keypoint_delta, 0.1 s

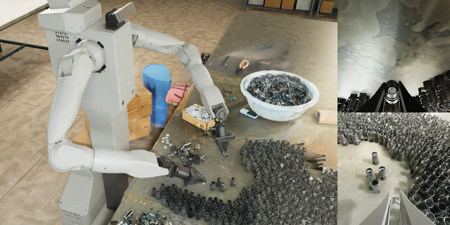R 161 1199 1200, 89 46 5, 10 -9 -99, 14. L 293 1266 1477, 12 91 -40, 96 0 29, 19. Camera 1310, 0 56 83, 100 0 0

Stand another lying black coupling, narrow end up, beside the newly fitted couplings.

R504504511503501483497505491 L500500500496500499504500501
